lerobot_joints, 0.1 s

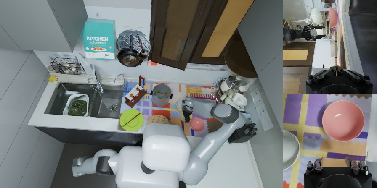R joints 65 57 -136 97 -133 20 41, 454 -331 93, 2 -14 -99, -99 -14 0, 60. L joints 64 -48 38 -99 66 23 -32, 312 -33 33, 73 -68 -2, -2 2 -100, 5. Camera -89 42 1349, 52 3 -85, 9 -100 2
{"right_j1.pos": 65.4, "right_j2.pos": 57.1, "right_j3.pos": -136.0, "right_j4.pos": 97.1, "right_j5.pos": -132.9, "right_j6.pos": 19.6, "right_j7.pos": 40.5, "right_grip.pos": 67, "left_j1.pos": 64.2, "left_j2.pos": -47.9, "left_j3.pos": 38.1, "left_j4.pos": -98.8, "left_j5.pos": 66.4, "left_j6.pos": 22.7, "left_j7.pos": -31.8, "left_grip.pos": 5}

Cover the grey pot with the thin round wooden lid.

{"right_j1.pos": 65.4, "right_j2.pos": 57.1, "right_j3.pos": -136.0, "right_j4.pos": 97.1, "right_j5.pos": -132.9, "right_j6.pos": 19.6, "right_j7.pos": 40.5, "right_grip.pos": 67, "left_j1.pos": 63.2, "left_j2.pos": -45.8, "left_j3.pos": 37.0, "left_j4.pos": -107.4, "left_j5.pos": 66.7, "left_j6.pos": 25.5, "left_j7.pos": -25.9, "left_grip.pos": 0}
